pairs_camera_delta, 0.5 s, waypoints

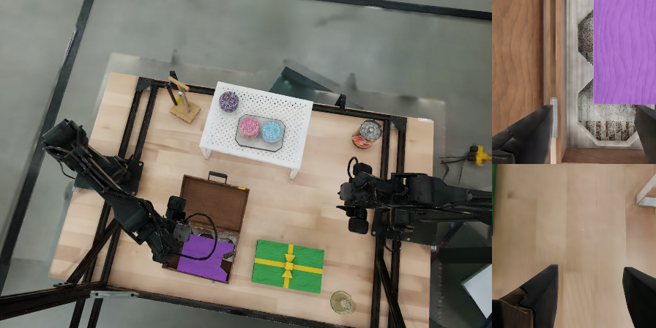R 268 101 937, -46 17 87, 17 -95 27, 33. L -195 205 1017, 34 28 90, -24 95 -20, 42. Camera 1147, 0 -27 -96

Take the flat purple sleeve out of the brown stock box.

R: position x=+0 y=+0 z=+0 grip=+1 | L: position x=-25 y=+59 z=+15 rotation rx=-3.6 ry=-2.8 rz=+0.7 grip=-1
